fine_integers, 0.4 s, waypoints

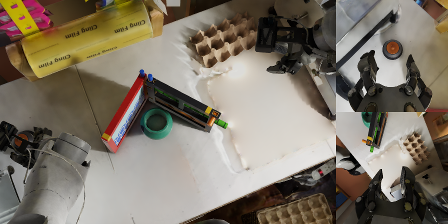R 452 -366 286, 27 39 -88, 84 -54 1, 49. L 555 271 71, 52 48 -71, 68 -73 0, 79. Camera 200 2 1063, 28 -12 -95, -39 -92 0
45190,-36623,28580,-24939,-13716,-6396,4912,55458,27091,7084,-24839,-9855,-10289,7922

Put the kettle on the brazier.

45214,-36604,28605,-24940,-13701,-6411,5001,57613,28846,4544,-24832,-9873,-10301,7980
